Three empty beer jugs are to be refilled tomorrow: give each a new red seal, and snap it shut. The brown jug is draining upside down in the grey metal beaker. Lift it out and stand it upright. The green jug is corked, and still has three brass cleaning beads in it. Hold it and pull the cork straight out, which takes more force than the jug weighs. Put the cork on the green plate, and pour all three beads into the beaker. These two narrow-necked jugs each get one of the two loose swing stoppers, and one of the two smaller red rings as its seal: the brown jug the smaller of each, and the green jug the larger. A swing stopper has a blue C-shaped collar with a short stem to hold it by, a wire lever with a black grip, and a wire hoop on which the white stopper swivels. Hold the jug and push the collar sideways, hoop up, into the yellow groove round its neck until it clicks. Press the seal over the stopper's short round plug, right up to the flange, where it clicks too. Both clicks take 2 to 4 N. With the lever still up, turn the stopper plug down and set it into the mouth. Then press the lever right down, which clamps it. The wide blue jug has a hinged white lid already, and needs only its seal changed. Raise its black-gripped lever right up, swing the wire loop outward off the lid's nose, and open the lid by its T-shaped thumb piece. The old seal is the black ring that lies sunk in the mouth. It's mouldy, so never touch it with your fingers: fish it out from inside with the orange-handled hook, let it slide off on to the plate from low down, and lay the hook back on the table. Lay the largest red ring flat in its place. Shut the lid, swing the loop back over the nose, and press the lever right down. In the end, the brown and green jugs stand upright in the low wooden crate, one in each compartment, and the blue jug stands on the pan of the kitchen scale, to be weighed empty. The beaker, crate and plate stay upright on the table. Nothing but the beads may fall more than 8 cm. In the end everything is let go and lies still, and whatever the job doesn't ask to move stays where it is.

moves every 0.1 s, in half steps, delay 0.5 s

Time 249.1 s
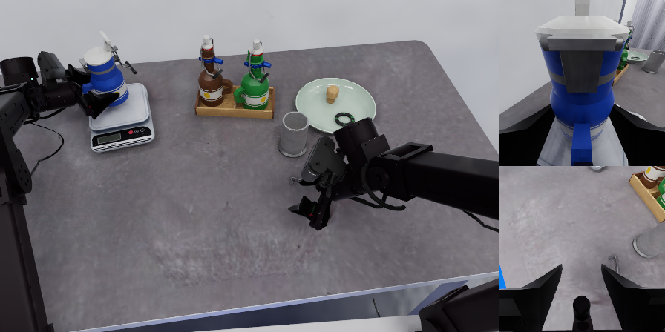C553 R521661353442577526540499592065 L415657429576528558561500421074

L504524501
L504518501498500501515
L504516499498500501515
L504514499498500501513
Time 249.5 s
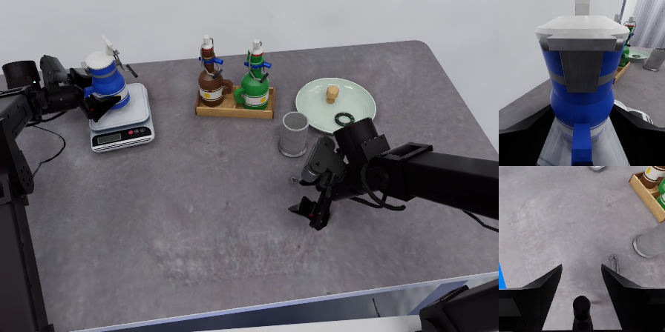C553 R521661353442577526540499592065 L415661430576529558561499421074

L500530500490496503500
L499540498486494502500
L499544498486494502500
L499538498488494501500
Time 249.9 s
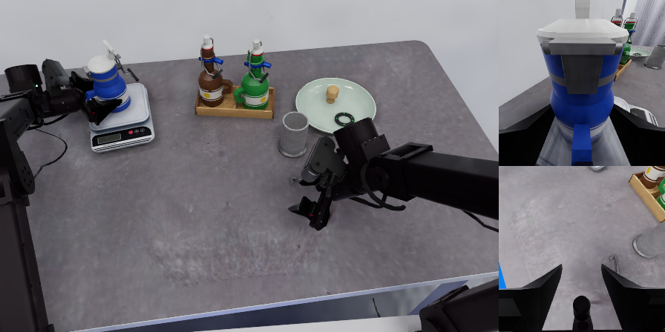C553 R521661353442577526540499592065 L415660430577527558560502420085

L498524501492496500500
L498512501
L500508500
L500506500
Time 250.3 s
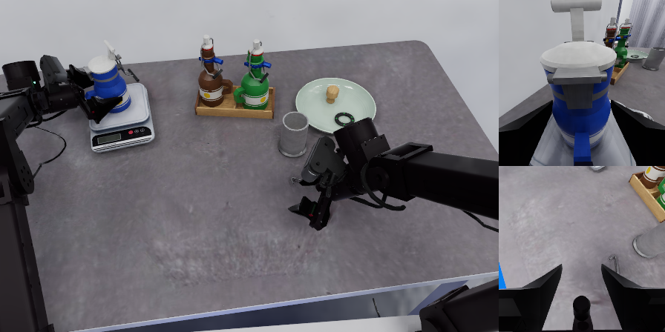C553 R521661353442577526540499592065 L416661430577527558560502420087

hold
hold
hold
L497500497
